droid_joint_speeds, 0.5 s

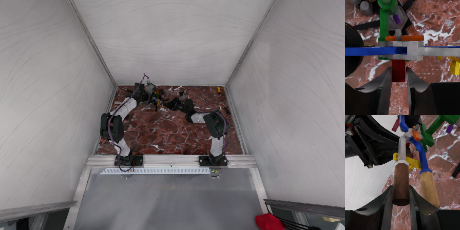R joints 31 110 54 54 -26 56, 386 44 175, 54 84 -3, 45 -32 -83, 20. L joints -14 100 77 -23 13 14, 441 176 151, 62 -37 -69, -53 -85 -3, 16. Camera -178 4 964, 51 -1 -86, 0 -100 1

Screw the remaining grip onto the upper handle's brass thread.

[0.00, 0.14, -0.06, 0.18, 0.02, 1.50, 1.00, 0.00, 0.00, 0.00, 0.00, 0.00, 0.00, 1.00]
